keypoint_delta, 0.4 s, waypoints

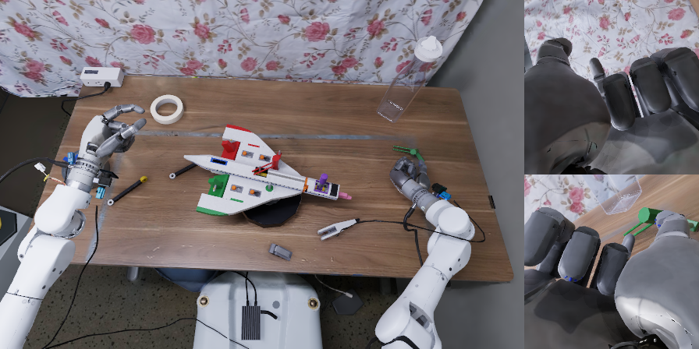R 506 897 484, 45 2 89, 84 -35 -41, 35, tips -41 -145 233, -37 -189 235, -13 -144 135, 8 -147 132, 28 -154 129. L -274 599 433, 94 -2 33, -31 26 91, 28, tips -60 147 225, -59 184 225, -25 147 126, -5 154 128, 13 161 121. Camera 947, 1 90 43, 100 -1 0

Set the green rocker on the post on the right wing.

R508505534507507499511501493t500499500i500501500r500500500 L500500500498501504501499496t500500500i500500500
